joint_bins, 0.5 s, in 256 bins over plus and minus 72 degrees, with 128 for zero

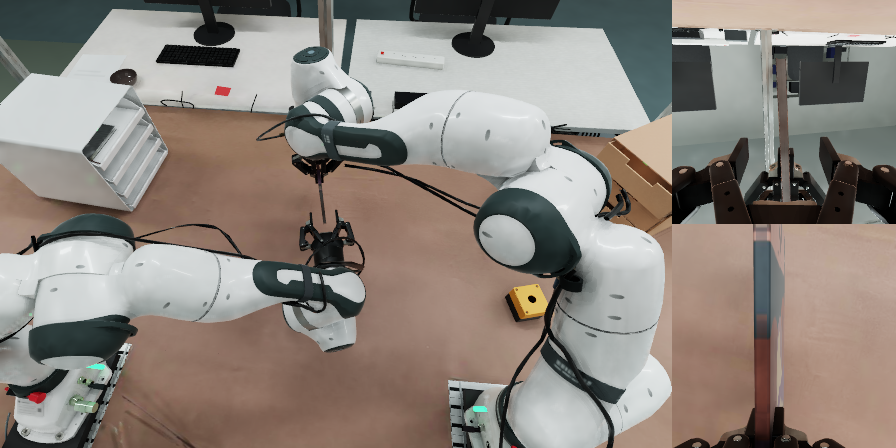R joints 27 31 21 -84 -12 112 38, 502 -37 241, -1 0 -100, 21 -98 0, 12. L joints -80 50 6 -91 87 94 39, 425 -56 183, 98 21 0, -21 98 0, 65. Camera -112 -145 989, 53 6 -84, 10 -100 0

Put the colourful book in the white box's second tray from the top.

128 128 128 127 128 128 128 1 132 128 128 128 131 131 128 189
